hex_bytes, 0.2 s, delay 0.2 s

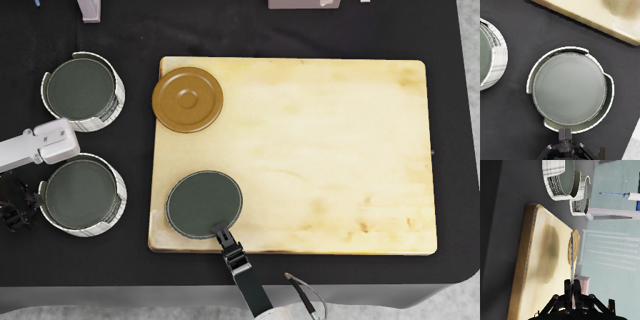R -37 794 142, -42 36 84, -16 -93 32, 4. L -301 829 194, 24 97 10, 40 0 -91, 0. Camera 873, -2 96 29, 100 2 0

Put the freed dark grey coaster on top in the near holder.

8FA86E8FE80694E778FFF800800800800800800FFF
